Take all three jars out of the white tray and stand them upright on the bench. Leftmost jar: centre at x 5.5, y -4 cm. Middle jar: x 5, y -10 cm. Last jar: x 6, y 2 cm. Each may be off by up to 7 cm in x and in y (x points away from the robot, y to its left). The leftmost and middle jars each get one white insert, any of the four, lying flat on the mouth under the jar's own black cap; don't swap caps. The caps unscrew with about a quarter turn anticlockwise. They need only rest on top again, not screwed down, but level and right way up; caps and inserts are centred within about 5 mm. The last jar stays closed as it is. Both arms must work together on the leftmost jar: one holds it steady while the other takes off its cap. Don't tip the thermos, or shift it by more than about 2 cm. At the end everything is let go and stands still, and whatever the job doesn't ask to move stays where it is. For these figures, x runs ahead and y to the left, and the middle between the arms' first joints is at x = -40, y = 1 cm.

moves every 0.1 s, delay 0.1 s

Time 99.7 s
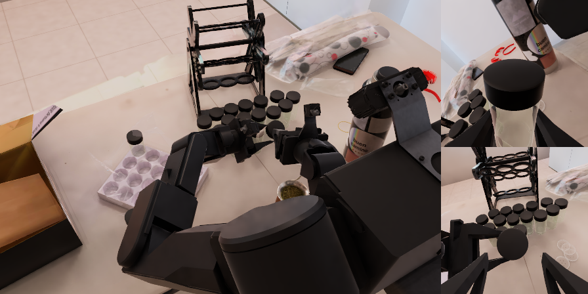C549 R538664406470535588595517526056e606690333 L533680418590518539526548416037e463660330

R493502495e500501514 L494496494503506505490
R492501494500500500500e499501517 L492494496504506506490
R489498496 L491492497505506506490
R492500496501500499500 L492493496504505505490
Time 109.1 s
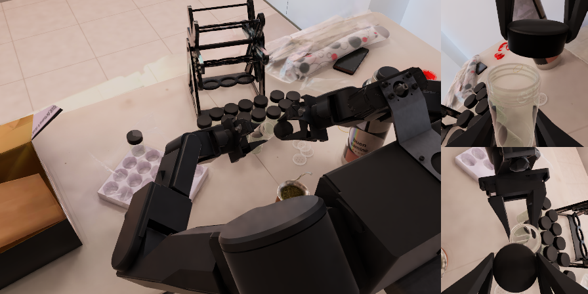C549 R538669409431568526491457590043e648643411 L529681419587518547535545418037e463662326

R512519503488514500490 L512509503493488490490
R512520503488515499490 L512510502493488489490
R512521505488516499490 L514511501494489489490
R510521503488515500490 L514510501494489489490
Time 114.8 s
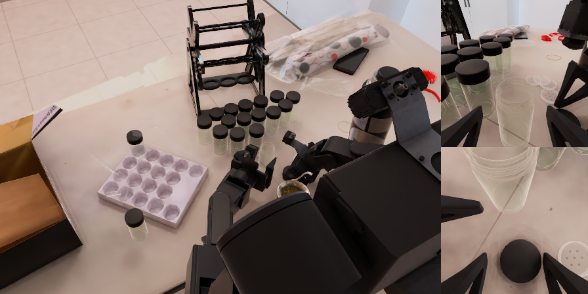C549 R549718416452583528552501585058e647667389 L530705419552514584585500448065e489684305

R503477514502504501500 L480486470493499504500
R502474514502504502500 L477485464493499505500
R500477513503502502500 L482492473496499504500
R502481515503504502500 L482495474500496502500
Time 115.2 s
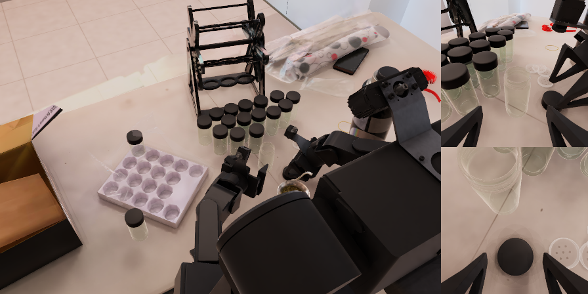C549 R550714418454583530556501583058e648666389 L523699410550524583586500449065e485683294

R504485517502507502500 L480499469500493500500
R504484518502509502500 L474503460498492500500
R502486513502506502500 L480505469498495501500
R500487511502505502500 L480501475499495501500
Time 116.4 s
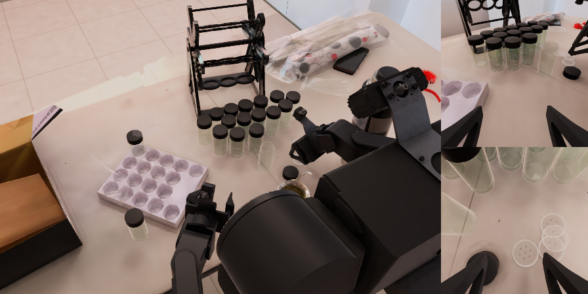C549 R556709429464582543576500565058e646668388 L498699383525524594597500475065e484676262

R505492515501508501500 L474499476500494500500
R505492516501509501500 L466501469499492501500
R503493514501506501500 L477506475497495501500
R503492515501506501500 L479503477498495501500
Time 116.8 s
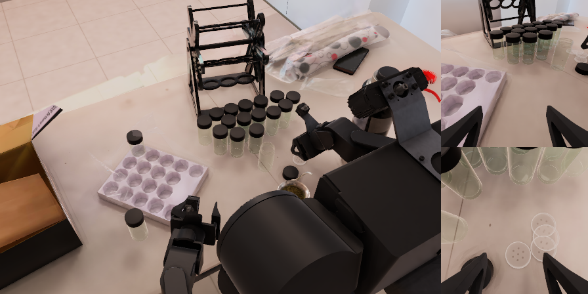C549 R558709432468583546582500558058e645669387 L488699376516524596599500484065e484672254

R504491518501508501500 L474500477499493501500
R505489521502509501500e492504500 L467502470498491501500
R503490517502507501500e494504499 L478503477498495501500
R503493515501507502500 L477502479498495501500
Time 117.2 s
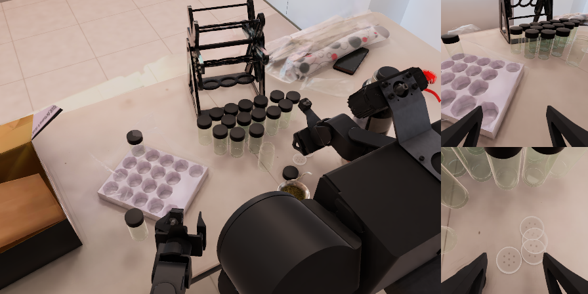C549 R559708436472582549587500550058e644670387 L478699369506524597600500493065e484669248

R505494515501508501500 L472500479499494501500e500488484
R507493518501510501500 L465504473498493502500
R502492515501507501500 L475505479498495501500
R501494515502505501500 L473509479496494501500
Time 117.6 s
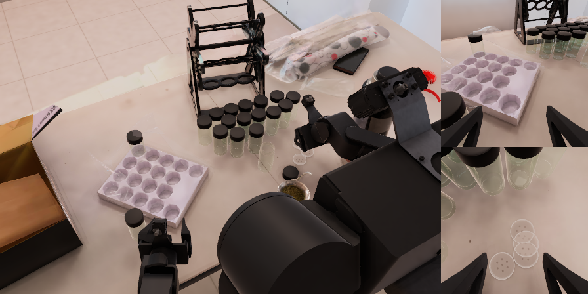C549 R561708439477583551591500541058e642671386 L469697363499522597600501501065e484666244

R503498515502506501500 L468507479497493500500
R505500515501507501500 L464508477497492500500
R503498513501505501500 L471509480497494501500
R502500511501503501500 L481514489499496501500
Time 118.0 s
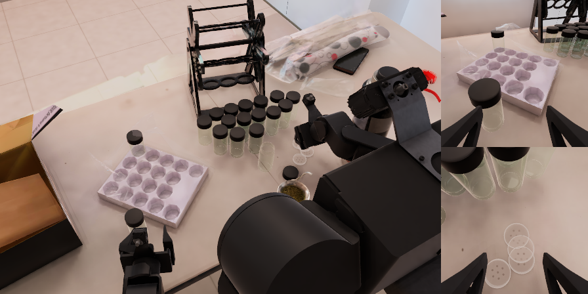C549 R563710441481583552593499536058e640672386 L458698358490522597599500511065e483664241

R501502511501503501500 L487519495500498501500
R501504509501503501500 L487520499500498500500
R500503507 L490516503501499500500
R501503506 L492510504502499501500
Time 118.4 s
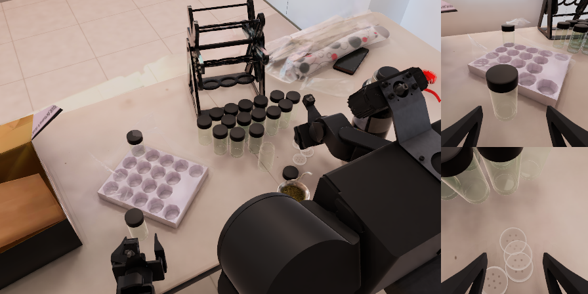C549 R563712443482582554594499534058e639673386 L454703357487519597599500513065e483664242

R502502506 L494511502
R502503504 L495511501501499500500
R502503503 L495509503
R502503503 L495510503501499500500
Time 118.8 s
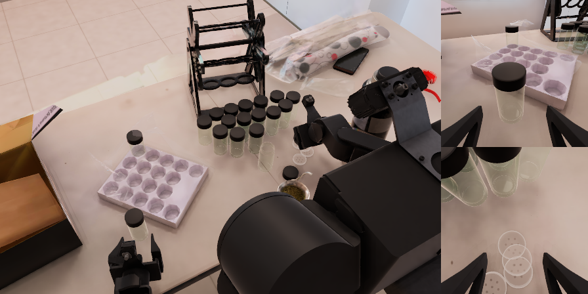C549 R563713444482581555594498533058e638673386 L452705358486517598599500514065e483666244

R502503502 L496508502
R502502502 L497507501
R501501502 L499504501
R502500502 L500502501
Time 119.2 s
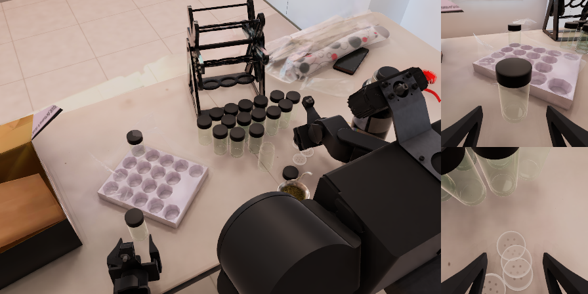C549 R563714444482582555594498533058e638673385 L450707358485516598599500515065e482667246

R501499502 L500502501
R501498502 L500502500
R501498502
R501498502
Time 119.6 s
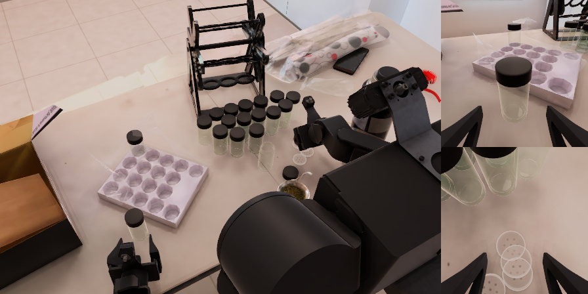C549 R563714445482582555594499533058e638673385 L450707358485516598599500515065e482667246

hold
hold
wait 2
R500504500 L499502507501500500500
R500509499 L498505513502500500500
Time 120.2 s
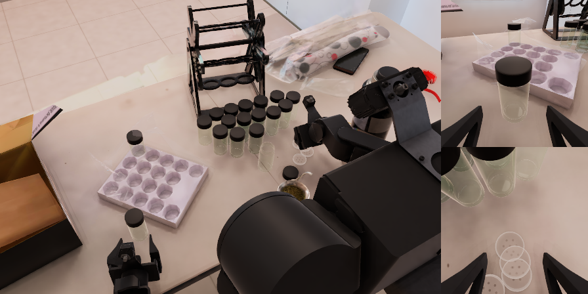C549 R563714445481581555594500533058e638673385 L450708359485516598599501515065e482667247

R502514497 L497506517503499500500
R503517495 L498507515
R503516496 L498508513501500499500
R503514497 L498506511502500500500
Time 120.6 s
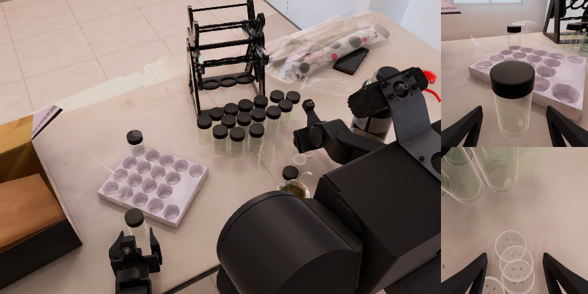C549 R563719444481581555594500533058e638674383 L450710365485512598599500515065e482670253

R502511498 L497505509
R501508498 L499505505
R501505499 L499504504
R501503499 L499503505501500500500
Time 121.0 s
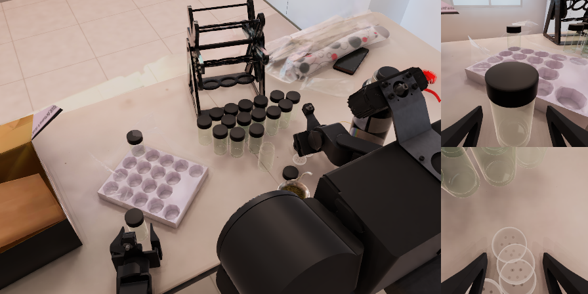C549 R564721444481581555594500533058e638675383 L449711368485511598599500515065e481672256

R501503499 L499503507
R501503499 L499504507
R501503499 L499503505501499500500
R501502499 L500502502
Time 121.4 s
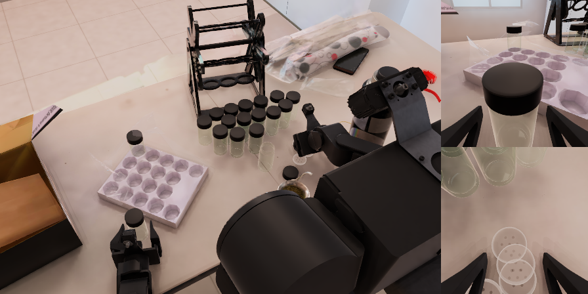C549 R564721444481582555595500533058e638675383 L449712371485509598599501515065e481673258

L500502500
hold
hold
hold
